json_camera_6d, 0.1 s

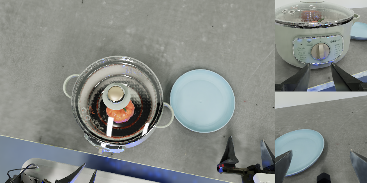R 286 134 675, 3 -87 50, 98 13 16, 88. L -126 202 661, 46 -76 45, 88 46 -12, 31. Camera 791, 0 -24 -97
{"right": {"position": [0.286, 0.134, 0.675], "rotation": [0.200, -0.485, -0.851, 0.979, 0.125, 0.159], "gripper": 0.088}, "left": {"position": [-0.126, 0.202, 0.661], "rotation": [0.114, -0.455, -0.883, 0.880, 0.458, -0.122], "gripper": 0.031}}

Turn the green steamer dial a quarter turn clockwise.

{"right": {"position": [0.286, 0.134, 0.675], "rotation": [0.200, -0.486, -0.851, 0.979, 0.126, 0.159], "gripper": 0.088}, "left": {"position": [-0.122, 0.197, 0.665], "rotation": [0.117, -0.452, -0.884, 0.879, 0.461, -0.119], "gripper": 0.030}}
